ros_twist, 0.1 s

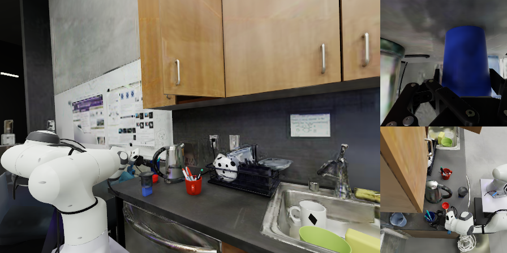R 584 361 66, 83 -31 -46, 35 94 0, 76. Camera -184 -547 377, 81 59 -2, 59 -81 -4

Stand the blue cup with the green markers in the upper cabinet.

twist: {linear: {x: -0.003, y: -0.004, z: -0.001}, angular: {x: 0.03, y: -0.01, z: -0.04}}
gripper: {position: 0.035}
